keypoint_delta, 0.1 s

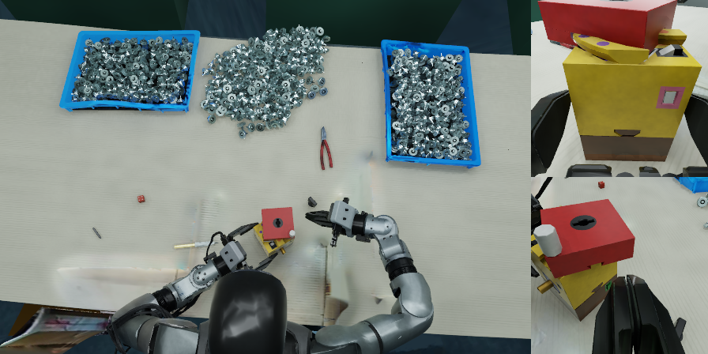R 114 1043 244, -90 35 25, 27 1 96, 0. L 7 1096 196, 85 8 52, 52 0 -85, 81. Camera 1158, 1 95 31, 100 -1 0

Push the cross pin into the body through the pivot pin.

R522491471499490509500491509 L500500500502500496498500504
